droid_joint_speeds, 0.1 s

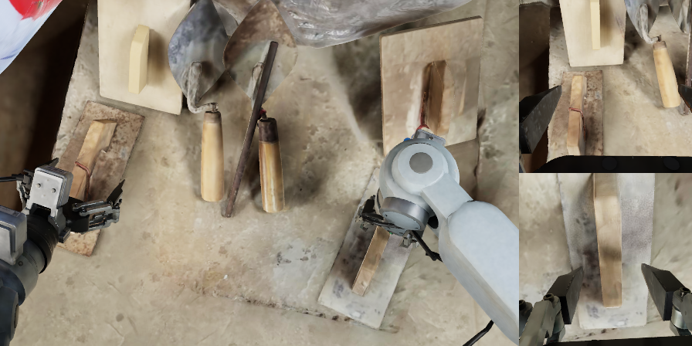R joints -43 70 -15 82 112 -30 81, 383 -116 68, 0 -2 -100, -36 -93 2, 56. L joints 94 -65 -45 -108 -17 23 22, 416 322 221, 78 -22 -58, -26 -97 1, 101. Camera 98 65 1189, 32 2 -95, 6 -100 0

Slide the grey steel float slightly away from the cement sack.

[0.22, -0.14, -0.46, -0.19, 0.11, 0.25, -0.28, 0.50, 0.00, 0.00, 0.00, 0.00, 0.00, 0.00, 0.00, 0.00]
